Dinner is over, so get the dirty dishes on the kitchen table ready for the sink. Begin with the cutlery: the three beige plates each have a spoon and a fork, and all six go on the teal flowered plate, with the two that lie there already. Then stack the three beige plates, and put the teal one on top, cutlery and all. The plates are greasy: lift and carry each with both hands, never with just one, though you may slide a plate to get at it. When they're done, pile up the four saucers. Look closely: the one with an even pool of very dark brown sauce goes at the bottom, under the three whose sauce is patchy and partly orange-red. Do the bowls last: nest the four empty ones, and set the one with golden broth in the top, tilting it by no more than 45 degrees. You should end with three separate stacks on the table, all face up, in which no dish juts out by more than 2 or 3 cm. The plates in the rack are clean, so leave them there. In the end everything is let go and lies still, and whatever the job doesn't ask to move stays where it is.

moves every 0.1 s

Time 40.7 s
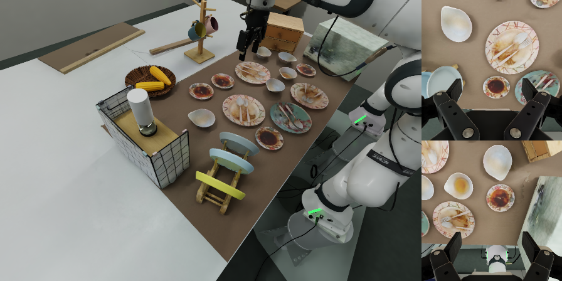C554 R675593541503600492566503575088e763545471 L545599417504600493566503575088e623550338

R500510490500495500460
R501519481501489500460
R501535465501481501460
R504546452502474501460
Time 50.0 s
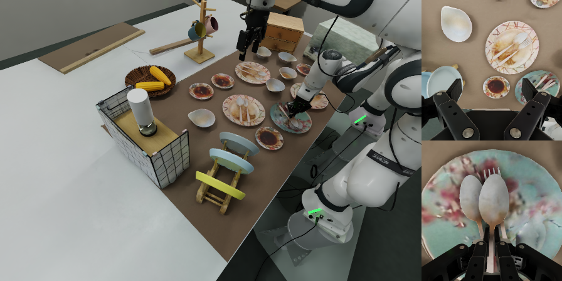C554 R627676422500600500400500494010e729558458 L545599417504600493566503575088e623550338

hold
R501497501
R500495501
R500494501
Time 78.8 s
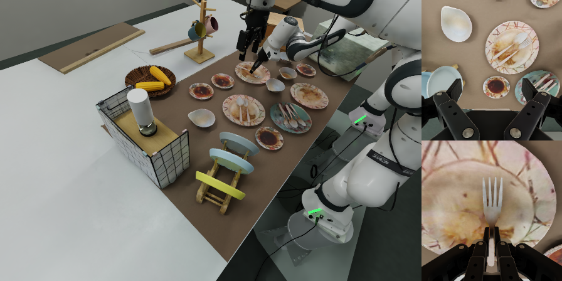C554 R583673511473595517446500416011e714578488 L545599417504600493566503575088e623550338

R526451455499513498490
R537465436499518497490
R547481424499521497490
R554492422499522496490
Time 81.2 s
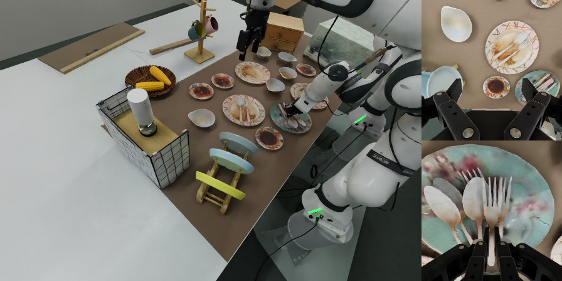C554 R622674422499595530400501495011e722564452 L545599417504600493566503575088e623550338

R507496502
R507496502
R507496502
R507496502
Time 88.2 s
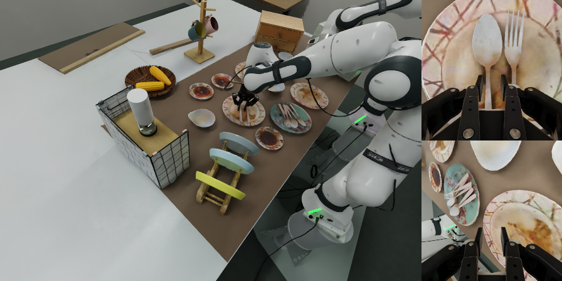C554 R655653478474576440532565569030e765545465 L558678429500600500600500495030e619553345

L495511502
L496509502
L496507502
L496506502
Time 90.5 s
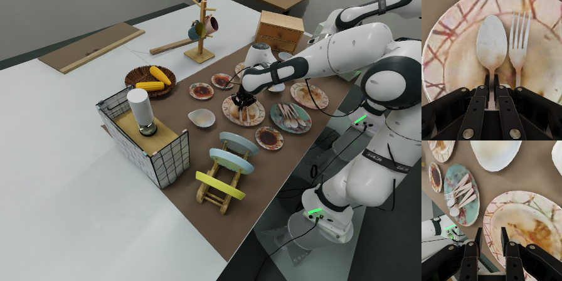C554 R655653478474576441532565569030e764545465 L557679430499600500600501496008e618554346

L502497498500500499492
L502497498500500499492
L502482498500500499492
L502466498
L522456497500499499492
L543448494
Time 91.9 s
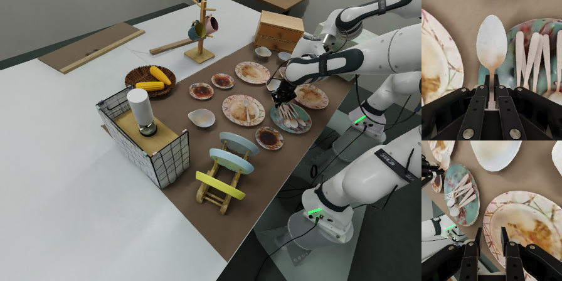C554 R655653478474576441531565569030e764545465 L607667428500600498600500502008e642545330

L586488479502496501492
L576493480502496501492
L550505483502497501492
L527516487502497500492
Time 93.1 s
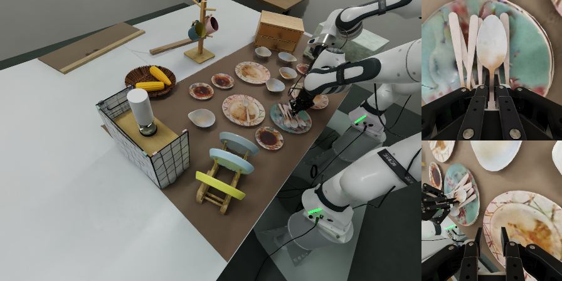C554 R655653478474576440531565569030e764545465 L630673423500600499600500505008e649544326

L502495497
L501496497
L500497497
L500499498
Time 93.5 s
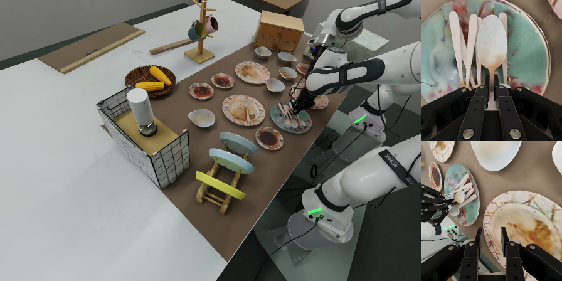C554 R655653478474576440531565569030e764545465 L630672423500600500600500506008e650544324

hold
hold
hold
hold
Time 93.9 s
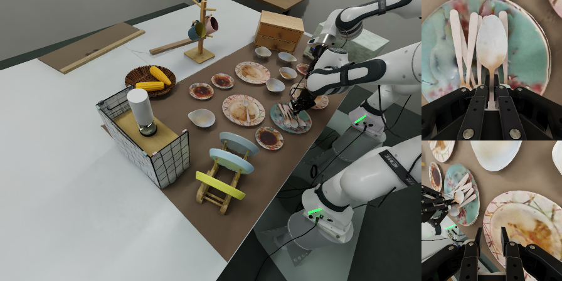C554 R655653478474576440531565569030e764545465 L630672422499600500600501506008e650544323

L500501501500501500514
L500500501500501500513
L500500501500501500513
hold
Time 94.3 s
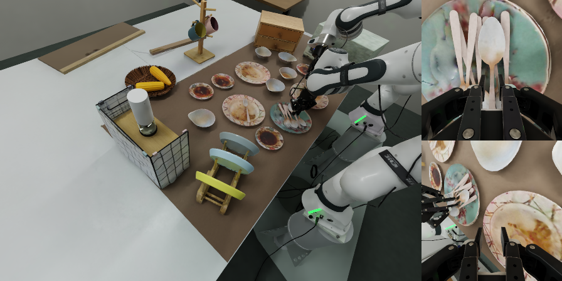C554 R655653478474576440531565569030e764545465 L630672422499600500600501506022e650544323

L500489501
L500478501
L499464501
L499454499
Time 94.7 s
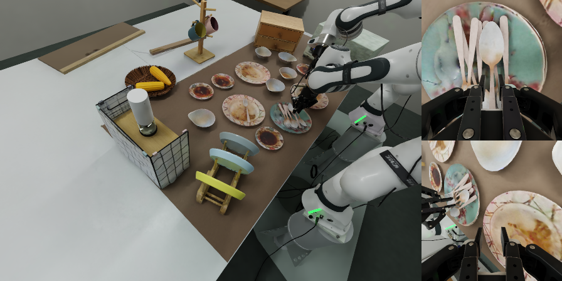C554 R655653478474576440531565569030e764545465 L630668424499600501600501505022e651544322

L476463500
L452476501
L430491502498501499509
L418501504497502499509
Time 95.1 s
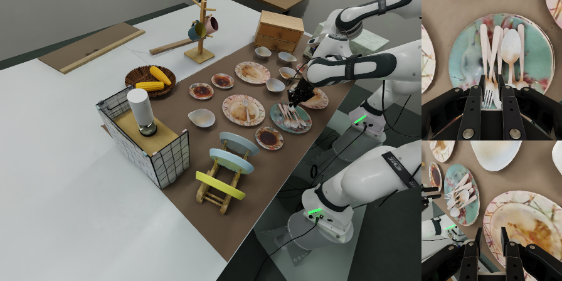C554 R655653478474576440531565569030e764545465 L617660424499600504600501505026e651544319

L413506507496502499509
L414509511496503499500
L414510513496503499500
L413511514496503500500
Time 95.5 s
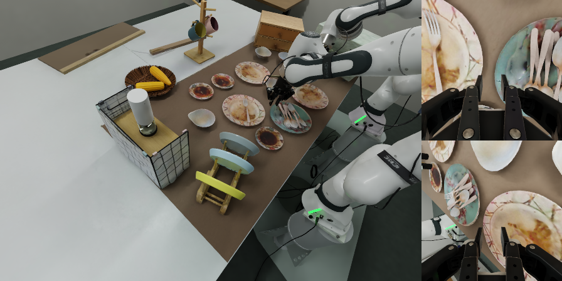C554 R655653478474576440531565569030e764545465 L592661426500600504600500503031e642544327

L415514514496503500500
L416516514496503500500
L437525512496502500500
L457533509495502500500
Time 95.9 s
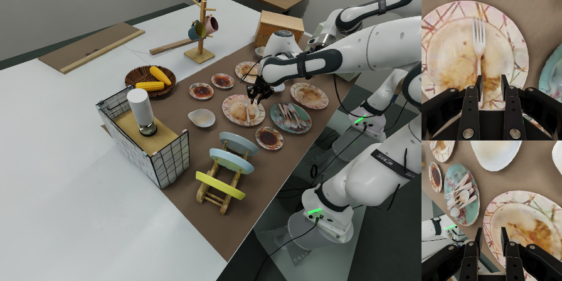C554 R655653478474576440531565569030e764545465 L571665428500600503600500502031e631547336

L477528506496501500500
L487519505497501501500
L491509503497501501500
L491503501497501502500
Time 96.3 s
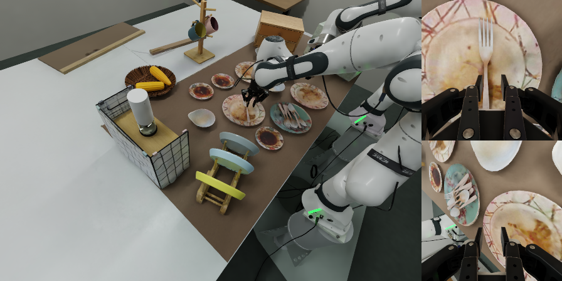C554 R655653478474576440531565569030e764545465 L568670430501600502600499501031e626549340

L492502500497501502500
L493502499497501502500
L495503499
L497503499
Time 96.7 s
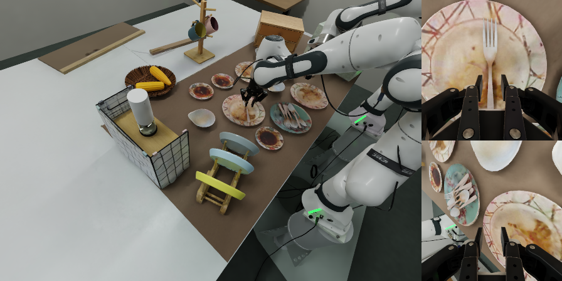C554 R655653478474576440531565569030e764545465 L567670430499600502600501500031e626550341

L499502499
hold
hold
hold
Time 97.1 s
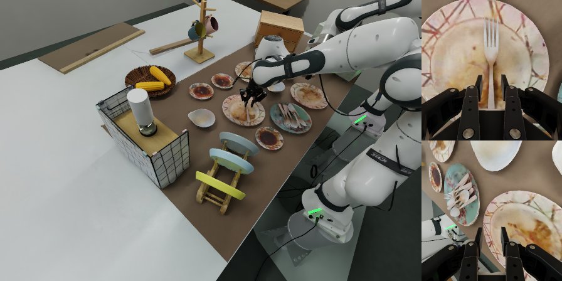C554 R655653478474576440531565569030e764545465 L566671430499600500600501500031e625550342

hold
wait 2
L500511499
L500523499
L500527499
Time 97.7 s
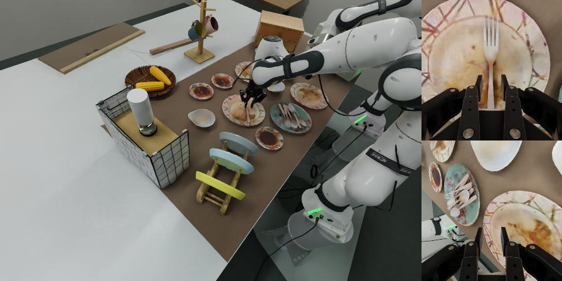C554 R655653478474576440531565569030e764545465 L566673429500600499600500501031e625551342

L500527501
L500519502
L500511502
L500505502503500501470
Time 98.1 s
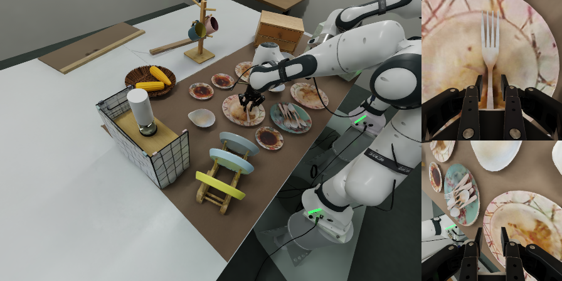C554 R655653478474576440531565569030e764545465 L567678429501600498600499501030e622552345

L499502502503500501470
L499502502503500501471
L500502502503500501487
L501502501502500501493
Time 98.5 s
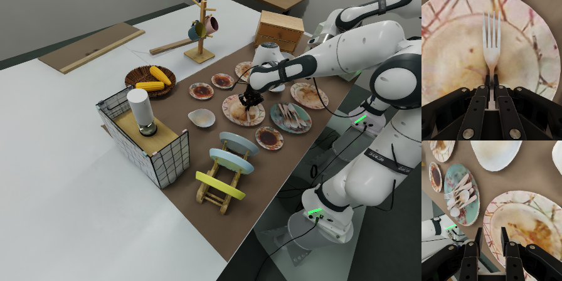C554 R655653478474576440531565569030e764545465 L566678430500600499600500501008e622552344

L501502499501500500493
L502487498501500500493
L502471498
L522461496
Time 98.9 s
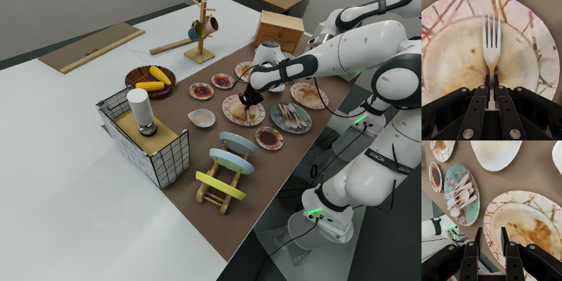C554 R655653478474576440531565569030e764545465 L566677430499600500600501501008e623552344

L542454492
L569461488499498499493
L588471484499497498493
L597481481499497498493
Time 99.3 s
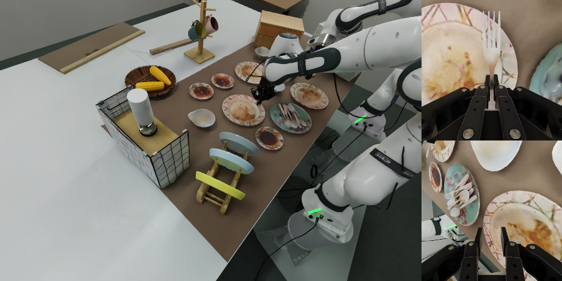C554 R655653478474576440531565569030e764545465 L582667430498600501600502501008e633547336

L598486478499497498493
L596487477499497499493
L593487477500496499493
L584490479500496499493
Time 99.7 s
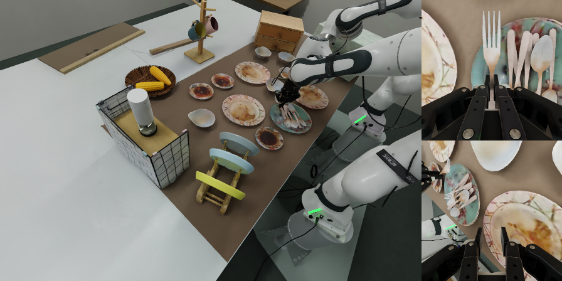C554 R655653478474576440531565569030e764545465 L611665427499600500600501503007e645544327

L575494480500497500493
L549507484
L527519489
L510521494
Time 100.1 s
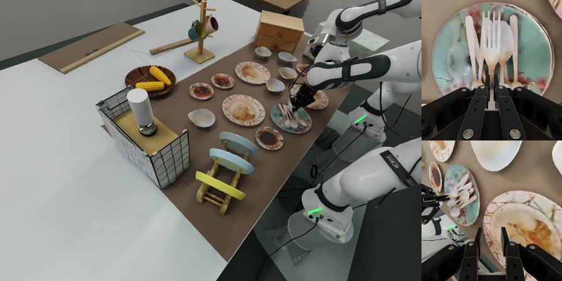C554 R655653478474576440531565569030e764545465 L626667422498600500600502504007e651544321

L503520498
L502513501
L502506503
L502502504
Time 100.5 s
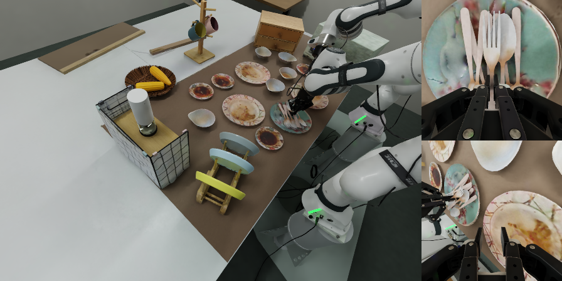C554 R655653478474576440531565569030e764545465 L626672421499600500600501505007e650544323

L501499504
L501499504
L501499504
L502499504
L502499504
L502499503
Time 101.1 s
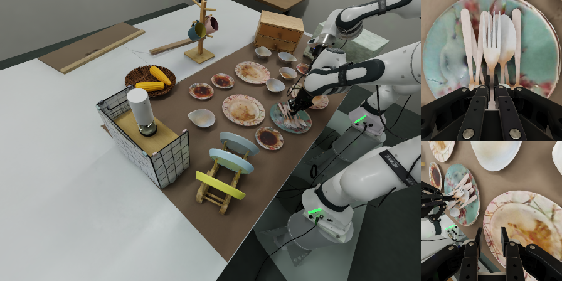C554 R655653478474576440531565569030e764545465 L626672422499600500600501505007e650544323

L501499503
L501499502
hold
hold
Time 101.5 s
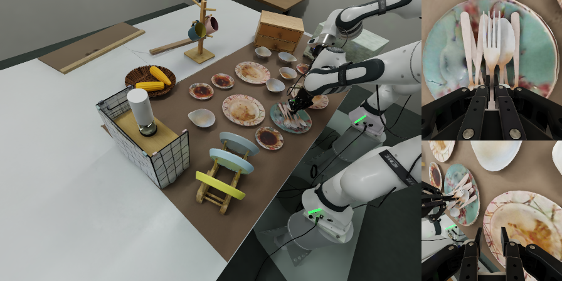C554 R655653478474576440531565569030e764545465 L626672423499600501600501506007e650544324

hold
hold
hold
L500499499499500500514
L500499499499500500514
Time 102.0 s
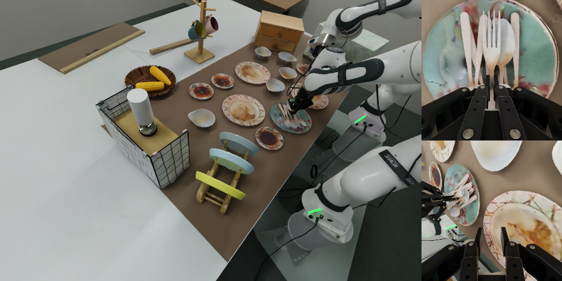C554 R655653478474576440531565569030e764545465 L626672423499600501600501506012e650544324

L500499499499500500514
hold
L500487498
L500475498
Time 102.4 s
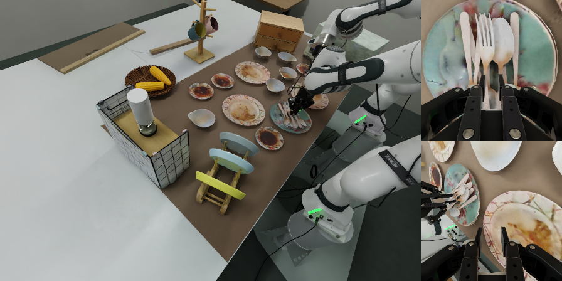C554 R655653478474576440531565569030e764545465 L627671423500600499600500506021e650544323

L502463500500498499500
L503454500501496498500
L515464505503483493509
L526478510504470488509
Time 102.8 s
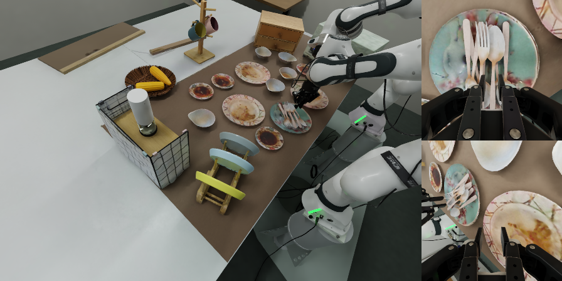C554 R655653478474576440531565569030e764545465 L630660425505600501599495515026e652544320

L536491515505460485509
L541499517506456483500
R510505510500498500500 L544502521509454484500
R519510521500497500500 L543504522512453486500
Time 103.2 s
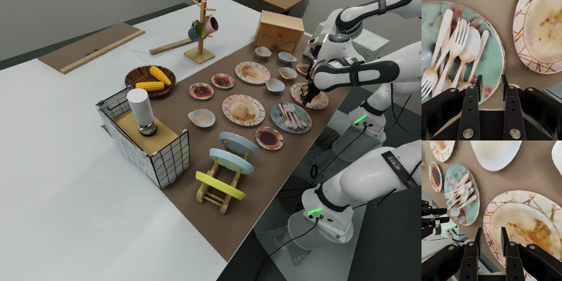C554 R656653479475576440531565569030e764545465 L643659431521597512581476554030e653544319

R536519539499494501500 L541506520514452488500
R549526552498492501500 L539505517515451490500
R555532559498491501500 L534510515515454493500
R556535560497491501500 L530515513515457495500
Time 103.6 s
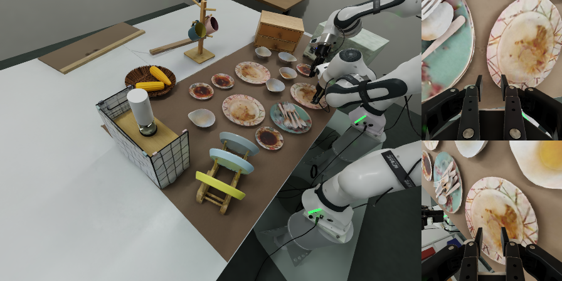C554 R670659493478575438526566570030e764545469 L658661440523591536544458579030e655544318

R539540541498492500500 L518526508512469498500
R523543522499494500500 L507536505507480500500
R507533507500495499500 L497531503503489501500
R500522501500496499500 L492521503502494502500
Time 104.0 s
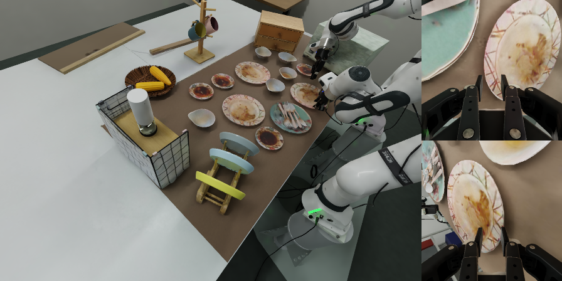C554 R679668500480573434523569569030e760546475 L664669441517587545525452584030e655544323

R497513503502497500500 L491510504502497502500
R495507504503498500500 L492501505503499503500
R494505505503499500500 L493498504503499503500
R494505505503499500500 L493497503503500503500
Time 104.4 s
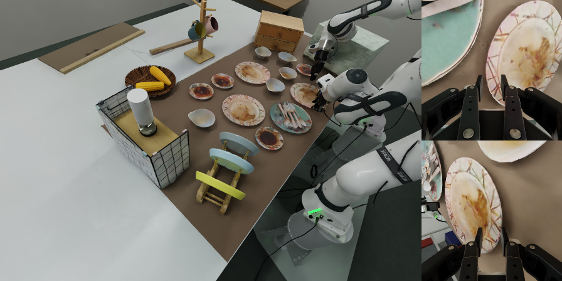C554 R679670500481573434522569569030e759547476 L663671442516587546524451584030e653544327

R495505504 L495498501502500503500
R497505503 L496500500
R498504502 L497501499
R499503501 L498502498
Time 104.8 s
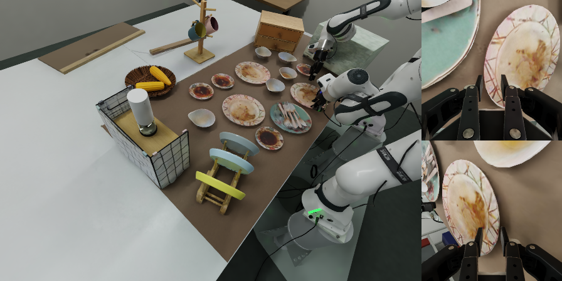C554 R678671501481574435521567571030e759547476 L662670442514587548525450583030e653544327

L499502498
L499501498
L499501498
hold
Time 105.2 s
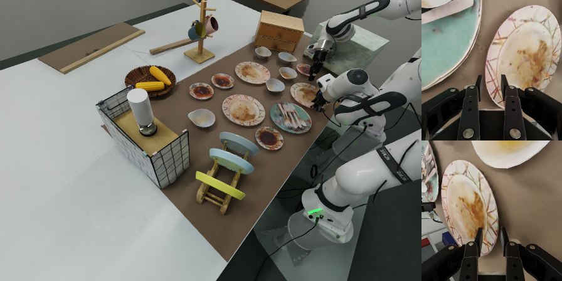C554 R678671501482574435521567571030e758547477 L661671442514587548525450583030e653545327

hold
hold
hold
hold
R499506495 L501507503
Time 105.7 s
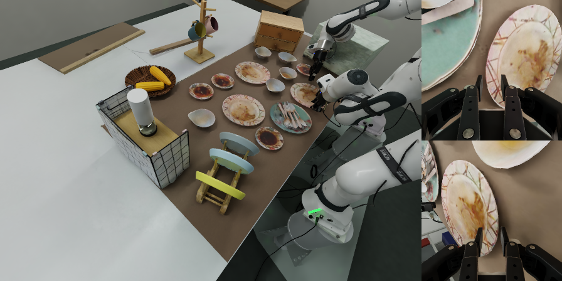C554 R678671501482574435521567571030e758547477 L661671442514587548526450583030e653545328

R497513490 L502516507
R497517488 L503519509
R497518486 L505520511
R497515487 L505516512
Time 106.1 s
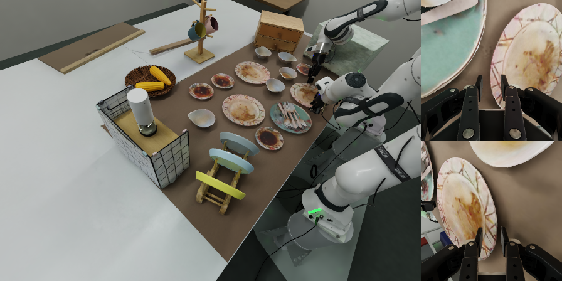C554 R677675499483575436521566572030e756548477 L661675442513587547527451583030e652545332

R497511489 L505512513
R497509489 L505509514
R497507489 L506507514
R498505490 L505505512
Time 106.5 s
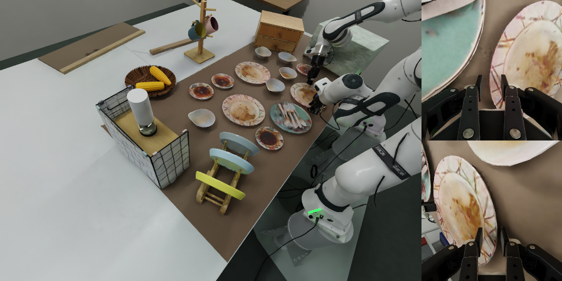C554 R677677497484575436521566572030e755548478 L662678444513587547527451583030e651546337

R498504492 L505503510
R499503494 L504502508
R499502495 L504501507
R499502495 L503500506
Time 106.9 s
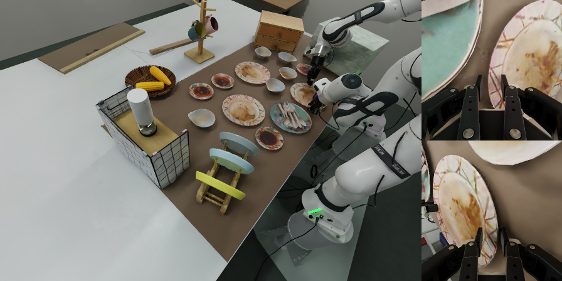C554 R676678496483575436521566572030e755548478 L662679445513587547527451583030e650547339

R499502495 L503500505
R500502496 L503500505
R501501497 L502500504
R501501498 L502500502
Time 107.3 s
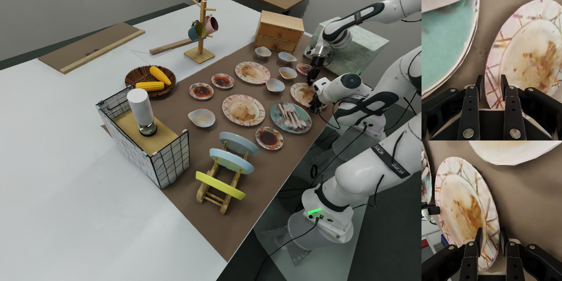C554 R676678496482574435521567571030e755548478 L663679446514587548525450583030e650547340

R502501498
R502501499
R502501499
R502501499
R502501499
R502501499
R502501499
R502501499
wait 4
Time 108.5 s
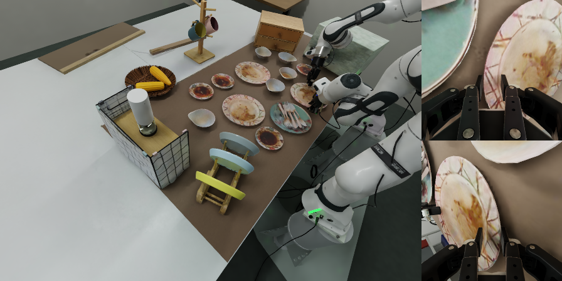C554 R676678495481574436521567571030e755548477 L663679447514587548525450583030e650547340

R501500501500500500490 L500500499500500500490
R501500501500500500490 L500499499500500500490
R501500501500500500487 L500499499500500500486
R499497502 L499499499500500500495
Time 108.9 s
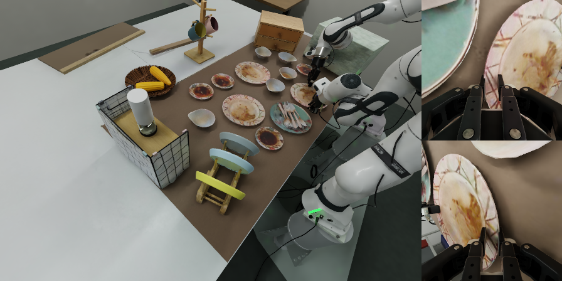C554 R677679495481574436522567571019e755548477 L663679446514587547525451583020e650547340

R499497502
R498496501
R498496501
R498496501
R498496501
R498496501
R498496501
R498496501
R498496501 L500500500500500499490
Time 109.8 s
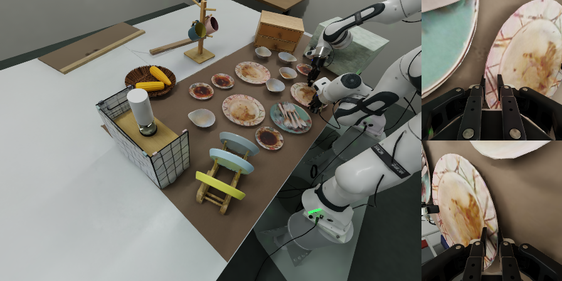C554 R677678495481574436521567571017e755548477 L663678446514587548525450583019e650547340

R499497501
R499498500
L501502500
L502503500
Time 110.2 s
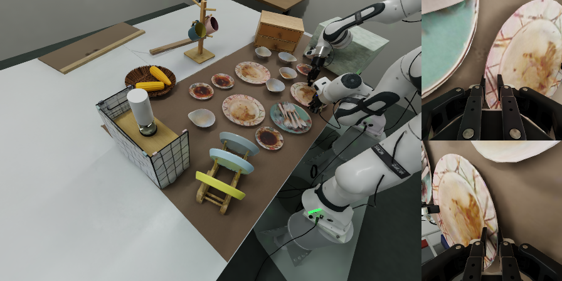C554 R676678495481574436521567571017e755548477 L662678446513587548525450583019e650547339

L502503500
L502503500
L502502500
L501502500
